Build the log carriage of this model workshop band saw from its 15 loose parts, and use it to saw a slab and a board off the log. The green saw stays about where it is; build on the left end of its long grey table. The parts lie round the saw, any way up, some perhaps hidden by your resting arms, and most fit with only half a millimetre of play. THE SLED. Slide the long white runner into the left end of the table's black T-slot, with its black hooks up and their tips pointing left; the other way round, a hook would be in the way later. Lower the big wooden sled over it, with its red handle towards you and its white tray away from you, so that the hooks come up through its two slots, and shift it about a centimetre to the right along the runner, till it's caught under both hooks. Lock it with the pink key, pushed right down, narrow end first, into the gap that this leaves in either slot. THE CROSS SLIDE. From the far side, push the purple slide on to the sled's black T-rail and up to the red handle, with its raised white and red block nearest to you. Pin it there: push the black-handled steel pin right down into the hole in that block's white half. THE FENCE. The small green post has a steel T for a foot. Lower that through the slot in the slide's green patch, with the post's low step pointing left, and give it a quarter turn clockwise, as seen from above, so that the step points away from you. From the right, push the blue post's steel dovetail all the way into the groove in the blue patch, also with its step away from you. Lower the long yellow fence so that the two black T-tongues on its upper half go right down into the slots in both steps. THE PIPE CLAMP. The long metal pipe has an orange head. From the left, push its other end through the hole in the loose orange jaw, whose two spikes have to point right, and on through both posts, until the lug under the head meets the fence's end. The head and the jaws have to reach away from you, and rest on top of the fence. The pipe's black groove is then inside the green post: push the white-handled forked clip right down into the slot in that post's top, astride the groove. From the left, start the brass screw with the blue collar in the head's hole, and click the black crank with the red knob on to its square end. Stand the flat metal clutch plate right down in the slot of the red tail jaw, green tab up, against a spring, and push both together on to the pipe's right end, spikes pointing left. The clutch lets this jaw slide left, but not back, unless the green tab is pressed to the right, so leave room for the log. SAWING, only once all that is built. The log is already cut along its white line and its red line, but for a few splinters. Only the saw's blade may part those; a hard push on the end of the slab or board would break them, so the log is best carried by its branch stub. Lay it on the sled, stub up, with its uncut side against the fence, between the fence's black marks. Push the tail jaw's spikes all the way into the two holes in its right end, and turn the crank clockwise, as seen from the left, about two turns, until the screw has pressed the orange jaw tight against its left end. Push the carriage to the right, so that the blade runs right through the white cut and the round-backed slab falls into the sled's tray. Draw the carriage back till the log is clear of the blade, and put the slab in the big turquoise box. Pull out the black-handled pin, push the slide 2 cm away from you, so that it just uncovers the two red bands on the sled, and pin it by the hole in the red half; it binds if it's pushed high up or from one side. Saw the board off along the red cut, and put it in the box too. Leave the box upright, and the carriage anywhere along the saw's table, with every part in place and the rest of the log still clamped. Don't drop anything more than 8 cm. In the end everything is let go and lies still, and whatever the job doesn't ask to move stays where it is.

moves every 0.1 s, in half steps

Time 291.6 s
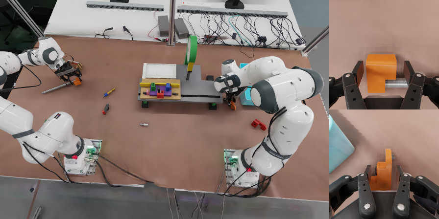C567 R628774379532587464426499432048e609627323 L335776425515595472410502457065e316649340

L500502506
L500502506
L500502506
L500502504
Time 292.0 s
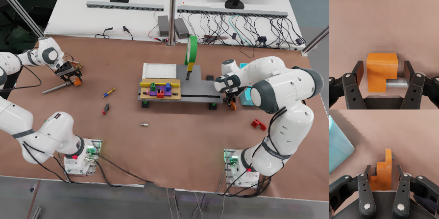C567 R628774379532587464426499432048e609627323 L335776426516595472410503457065e315651341

hold
hold
hold
hold
R500500500500500500460 L500498502500502500460
